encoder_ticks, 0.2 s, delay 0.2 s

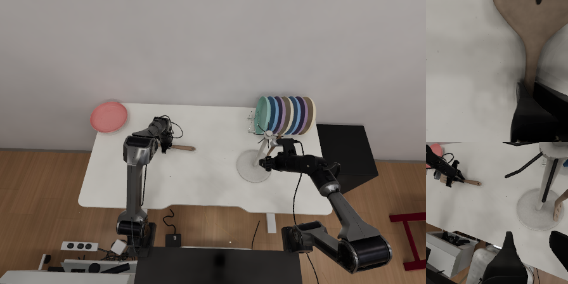R joints 12 64 -42 29 44 -16, 247 -176 290, 37 42 -83, 26 -90 -35, 50. L joints -5 140 -92 2 43 -93, 437 266 12, 1 0 -100, 100 -8 1, 13. Camera -113 41 1141, 46 -1 -89, 3 -100 2
2185,2780,1570,2374,2551,1871,50,1990,3641,1005,2067,2543,992,13

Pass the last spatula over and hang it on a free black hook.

2243,2796,1534,2323,2558,2027,50,1975,3535,1068,2020,2570,988,0
